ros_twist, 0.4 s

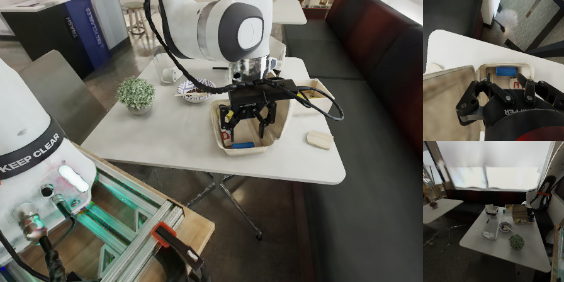R 357 -260 49, -13 -14 -98, -60 80 -3, 77. Camera -40 -398 442, 60 38 -70, 51 -86 -2

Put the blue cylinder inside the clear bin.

twist: {linear: {x: -0.019, y: 0.004, z: -0.024}, angular: {x: 0.00, y: -0.03, z: 0.07}}
gripper: {position: 0.076}
